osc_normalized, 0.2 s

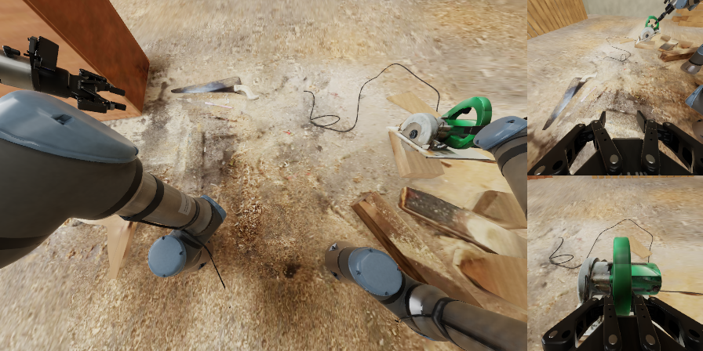R 449 -672 280, 60 1 -80, 2 -100 0, 31. L 465 501 356, 28 -65 -71, -92 -39 0, 65. Camera 68 5 765, 35 4 -93, 6 -100 -2

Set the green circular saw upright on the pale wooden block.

[-0.038, 0.000, -0.033, 0.000, 0.000, 0.000, 0.99, 0.000, 0.000, 0.000, 0.000, 0.000, 0.000, -0.50]
